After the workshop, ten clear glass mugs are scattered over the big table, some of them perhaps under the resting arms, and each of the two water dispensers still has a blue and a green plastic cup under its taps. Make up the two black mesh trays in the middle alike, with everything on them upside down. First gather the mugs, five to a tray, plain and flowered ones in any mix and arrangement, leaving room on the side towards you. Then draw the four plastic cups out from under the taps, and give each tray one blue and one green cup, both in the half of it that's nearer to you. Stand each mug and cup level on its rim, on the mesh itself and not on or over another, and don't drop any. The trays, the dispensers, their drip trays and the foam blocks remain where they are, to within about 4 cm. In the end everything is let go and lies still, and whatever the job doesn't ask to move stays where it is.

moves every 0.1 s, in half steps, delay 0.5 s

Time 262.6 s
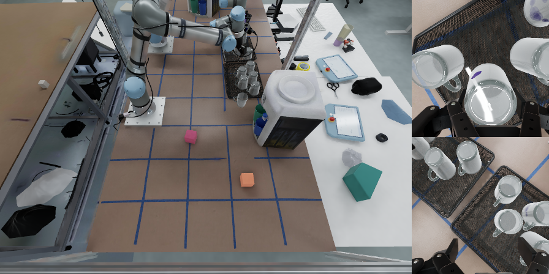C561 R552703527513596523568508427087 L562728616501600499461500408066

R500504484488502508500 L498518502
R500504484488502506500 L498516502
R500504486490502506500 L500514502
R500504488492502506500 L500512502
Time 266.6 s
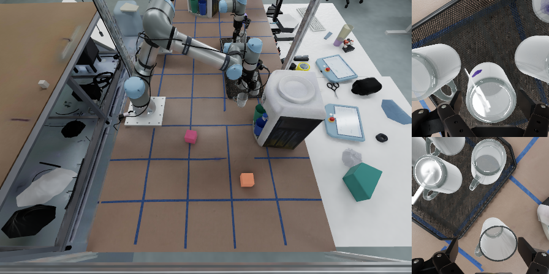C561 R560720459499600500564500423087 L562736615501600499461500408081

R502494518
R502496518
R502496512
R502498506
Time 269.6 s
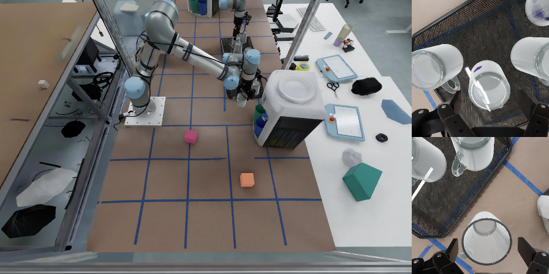C561 R559730453500600500564500423087 L562729615501600499461500408081

R500512502500500500460 L502462494488494504500
R500508502 L502462492484494506500
R500500502500498500460 L502462490478492508500
R498494502500498500460 L502462488476492509500
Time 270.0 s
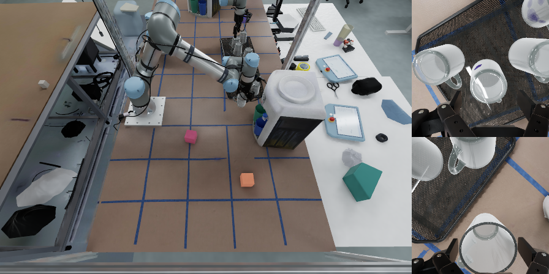C561 R559735453500600500564500423087 L562725615500600499461500408084

R498482502500498500460 L502464486472490511500
R498470502500500500460 L504464484470490513500
R498460502 L504466482468488515500
R500452502 L504468482466488515500
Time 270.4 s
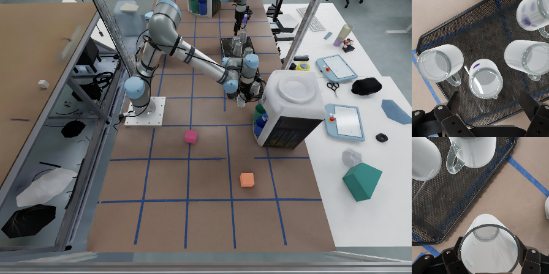C561 R559736453500600500564500423073 L562720615499600495463495407086

R498450502 L504470482466488517500
R496450502 L504470482464486517500
R490450502 L504470480464486519500
R486450502 L504470480462486521500
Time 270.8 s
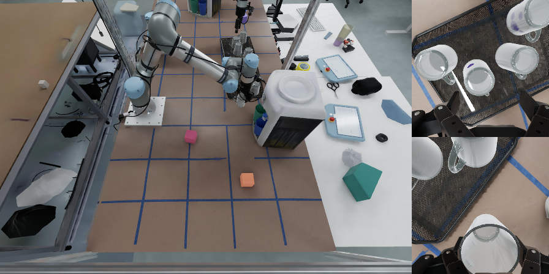C561 R559735453500600500565500424073 L563715613495599484467483407086

R482454502 L504470478460486521500
R476456503 L504468478460486523500
R470462505 L504468478460486523500
R466466505 L506468478460488523500
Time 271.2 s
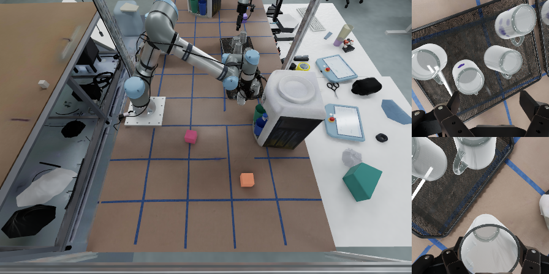C561 R558730453500600500564500423073 L563711611490595470473468409086

R462468505 L506470480461488525500
R460470505 L506470480461488525500
R460472505 L506470480461488525500
R460474505 L506470480461488525500
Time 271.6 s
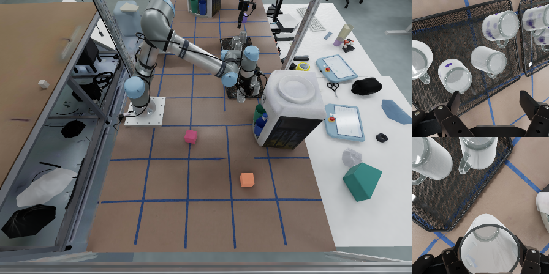C561 R556724453500600500564500423073 L563707608484588455482452414086

R460474503 L506468478461488527500
R460474503 L506468478461490527500
R460472503 L506466478459490529500
R460472503 L505464476455490531500
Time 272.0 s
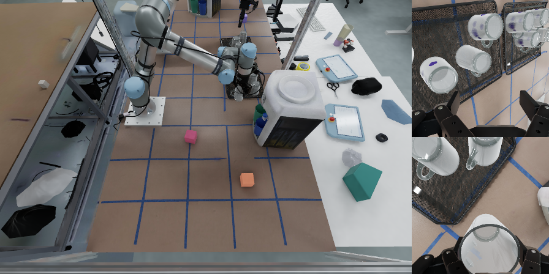C561 R552720454500600500564500423073 L564703605479577440491438422086

R460470503 L505462476453490535500
R462470503 L507460476453490537500
R462468503 L507458476451490537500
R464466503 L507458476451492537500
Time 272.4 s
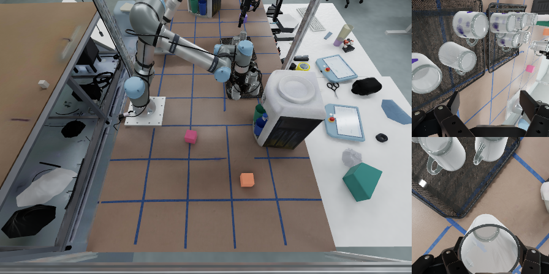C561 R547717454500600500564500423073 L564699603474564428502425433086

R464466503 L507458476451492537500
R464466503 L509458476453494539500
R464466503 L509458476453494539500
R464466505 L509458476453496539500
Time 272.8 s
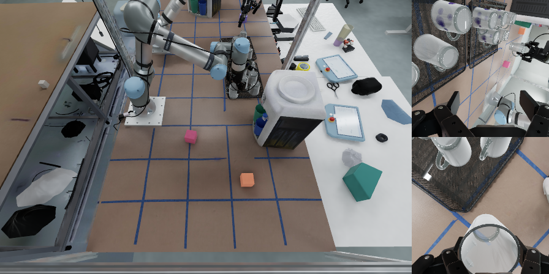C561 R543714455500600500564500423073 L565694600470545416515415449086

R474474503 L508468480463498531500
R482482502 L504480486474498521500
R490490502 L502490492484500512500
R494494500 L502498496492500506500
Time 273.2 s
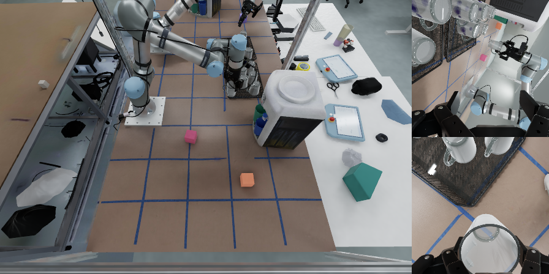C561 R538710455500600500564500423073 L565689597467522408530410467086

R496496500
L502504498
L500504498
hold
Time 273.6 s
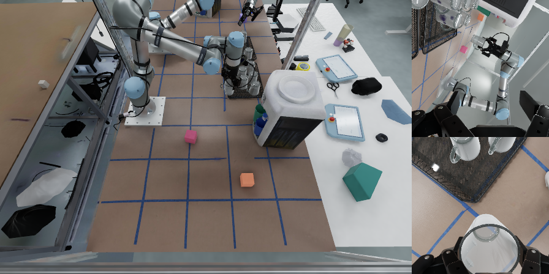C561 R535707455500600500564500423073 L566684594466503406542411482086

hold
R506502502
R520502510502502496490
R541502523506506490490
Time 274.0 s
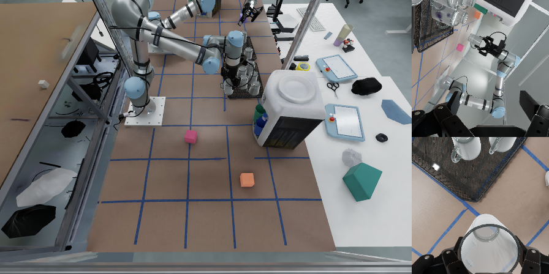C561 R534706456500600500564500423073 L566684594466500406544411485086

R569502541510512482490
R595502560513518476490 L500494500
R620500577519522468490 L500494500
R640496597525526461490 L500496500
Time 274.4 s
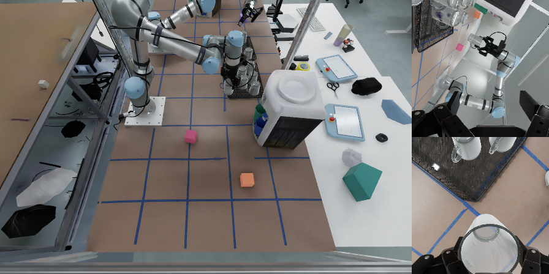C561 R534706456500600500564500423073 L566684594466500406544411485086

R657492617531528457490
R669484638539530453490
R673476656545530451490
R674466676553528451490
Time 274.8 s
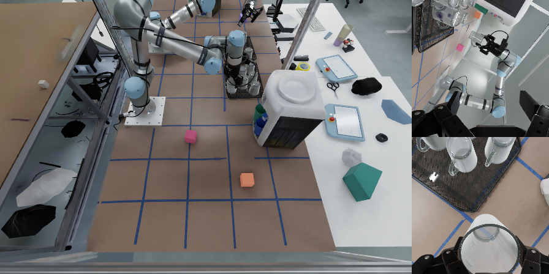C561 R541707459506600503561499421073 L566684594466500406544411485086

R666456692559524451490
R652448707567520453490
R635440717571516454490
R611434726577510458490
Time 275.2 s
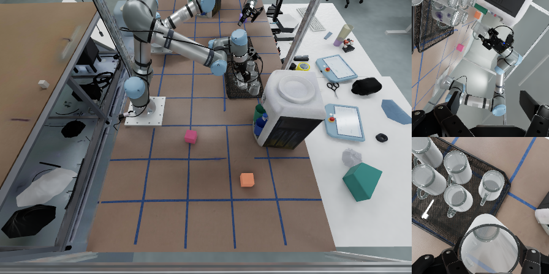C561 R559706472524596513551499414073 L566684594466500406544411484086

R583430732579504462490
R553428735581498466490
R523430732581490470490
R491434726579484474490
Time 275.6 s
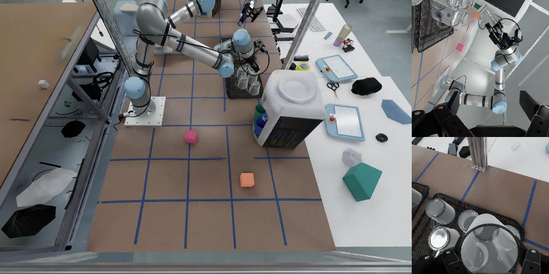C561 R580701494546584530542510410073 L566684594466500406544411484086

R463442717576476478490
R436452703572472482490
R416462690566466487490
R400472672560464489490
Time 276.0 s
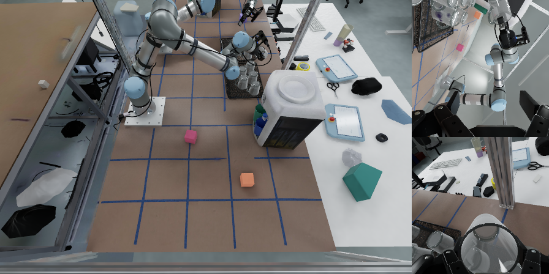C561 R592693521559561552542532415073 L566684594466500406544411484086

R387484654552462491490
R383494635546462493490
R382502617538464495490
R390508596532466497490
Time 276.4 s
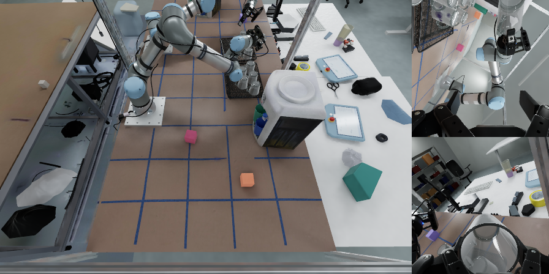C561 R589685547559535573552552432073 L566684594466500406544411484086

R402512578526472499490
R417512562520476500490
R439512543514482500490
R461510529508488500490
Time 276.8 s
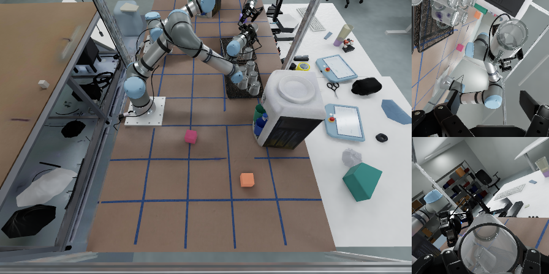C561 R577682567548514586563562454073 L566684594466500406544411484086

R476506517504494500490
R488506510
R494504506
R496504504
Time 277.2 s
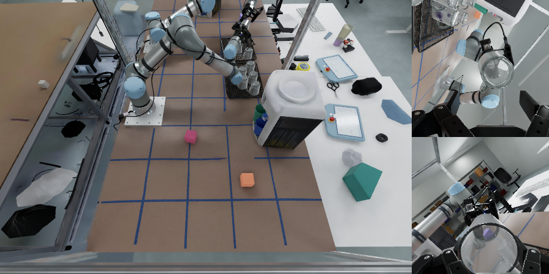C561 R565683577537503593569566470073 L566684594466500406544411484086

R498504504
R498504502
hold
hold
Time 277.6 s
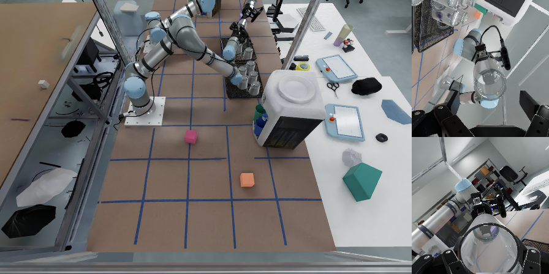C561 R562684579534501594570567474073 L566684594466500406544411484086

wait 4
R504498512 L498500490
R508498522 L494500480
R513498534 L491498468
R513498534 L489494468
R511498530 L491494470
R508500522 L491496476
R506500514 L494496484
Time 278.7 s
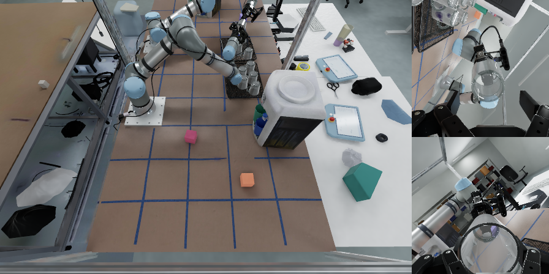C561 R561684580534501594570567474073 L566684594466500406544411485086

R504500508 L496496490
R502498504 L498496494500500500460
L500496498500500500460
L500496498500500500460
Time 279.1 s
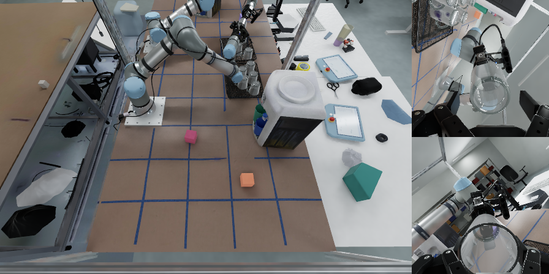C561 R563684583534501594570567474073 L565684590466500406544412485086

hold
L500496500500500500460
L500498500500500500460
R500500500500500500514 L500498500500500500460
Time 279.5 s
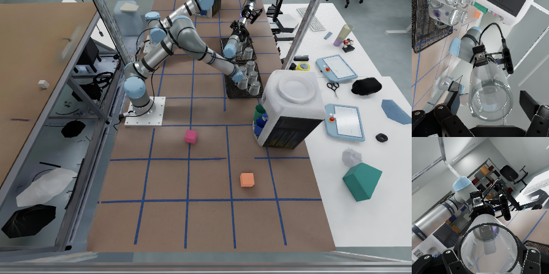C561 R563684585534501594570567474073 L565684589466500406544412485086

R500500500500500500514 L500498500500500500460
R496500488500500500514 L504498512
R491500476500500500514 L506498522
R487502466500500500514 L511498534
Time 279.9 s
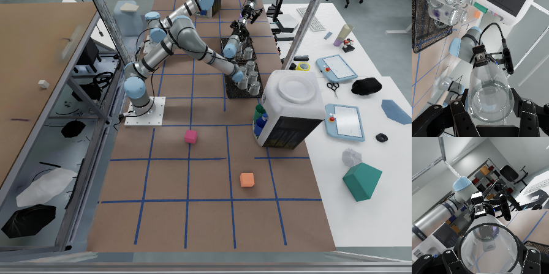C561 R563684585534500594570567474073 L565684589466500406544412485061

R485498456 L513506544
R483498454 L517510546506500500490
R483498452 L519514546512500500490
R487500452496502502500 L519524538528498499490
